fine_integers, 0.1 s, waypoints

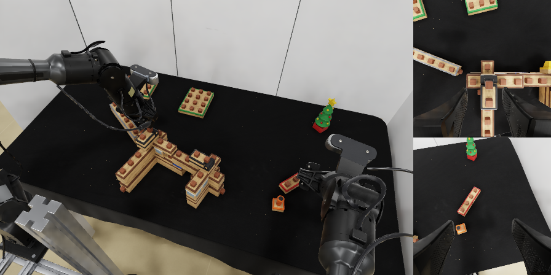R 233 -345 225, 66 -10 -75, -16 -99 0, 79. L 306 138 179, 27 -7 -96, -22 -98 0, 48. Camera -133 -193 736, 60 20 -77, 32 -95 0
23349,-34465,22451,28785,-2295,10940,7856,30630,13815,17863,30565,-3400,4382,4774

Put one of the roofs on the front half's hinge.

23310,-34441,22450,28846,-2388,10845,7936,34816,15249,18097,30668,-3527,3860,4784
